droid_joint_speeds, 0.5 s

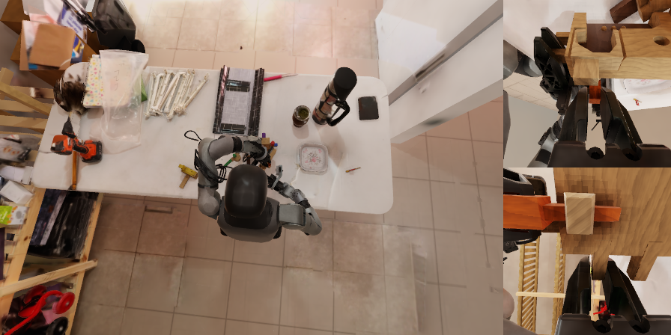R joints -4 -34 28 -5 94 30 34, 179 -7 82, 44 90 0, 5 -2 -100, 10. L joints -133 28 -129 -3 99 -4 36, 214 -56 128, -21 -43 -88, 88 -47 2, 12. Camera -8 -13 1044, 21 3 -98, 12 -99 -1

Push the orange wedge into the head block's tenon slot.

[0.00, 0.00, 0.00, -0.01, 0.00, 0.00, 0.00, 1.00, 0.01, -0.01, 0.00, 0.00, 0.01, 0.01, -0.01, 0.70]
